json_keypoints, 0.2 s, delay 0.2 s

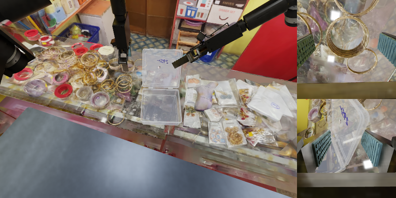R 531 39 125, -23 71 -66, 90 -11 -43, 47. L 548 265 35, 0 0 -100, 96 26 0, 84. Base. Head 19 57. Camera 108 19 497, 52 17 -84, 32 -95 1
{"right": {"points": [558.2, -46.5, 204.2, 500.4, 42.8, 139.4, 560.7, 35.6, 110.5]}, "left": {"points": [547.9, 265.0, 155.2, 598.3, 278.5, 35.2, 497.6, 250.9, 35.2]}, "base": [0.0, 0.0, 0.000], "head": [0.327, 0.998]}

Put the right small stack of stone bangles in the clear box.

{"right": {"points": [558.1, -46.7, 204.2, 499.3, 42.9, 139.9, 561.9, 35.3, 110.0]}, "left": {"points": [547.9, 265.9, 151.2, 598.0, 279.1, 31.0, 497.2, 251.7, 31.4]}}
